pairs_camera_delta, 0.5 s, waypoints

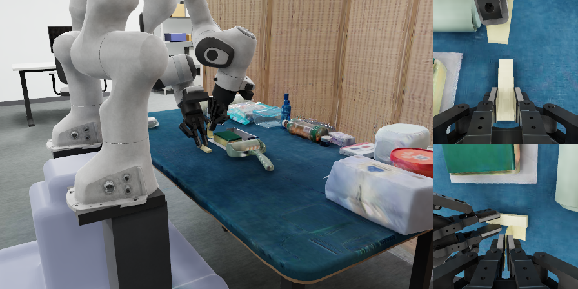R -15 -66 1237, -31 79 52, 40 61 -69, 3. L -54 -10 1306, 31 91 -27, -87 16 -46, 16. Camera 411, -1 -95 -30

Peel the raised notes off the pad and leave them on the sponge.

R: position x=-2 y=+3 z=-1 rotation rx=-0.6 ry=+0.1 rz=+0.3 grip=-3 | L: position x=+0 y=+0 z=+0 rotation rx=-0.1 ry=-0.5 rz=+0.0 grip=-16
